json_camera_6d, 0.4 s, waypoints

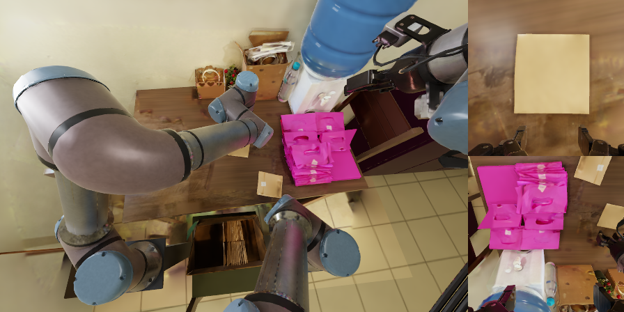R 321 -166 442, -5 -10 99, -100 7 -5, 88. L 35 -123 866, -3 40 92, -99 -12 2, 63. Camera 769, 3 -40 -91
{"right": {"position": [0.321, -0.166, 0.442], "rotation": [0.064, 0.993, 0.102, -0.997, 0.069, -0.045], "gripper": 0.088}, "left": {"position": [0.035, -0.123, 0.866], "rotation": [-0.114, 0.908, -0.403, -0.993, -0.117, 0.018], "gripper": 0.063}}

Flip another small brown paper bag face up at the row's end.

{"right": {"position": [0.321, -0.166, 0.442], "rotation": [0.064, 0.993, 0.102, -0.997, 0.069, -0.045], "gripper": 0.088}, "left": {"position": [0.035, -0.117, 0.882], "rotation": [-0.117, 0.907, -0.403, -0.993, -0.120, 0.019], "gripper": 0.062}}
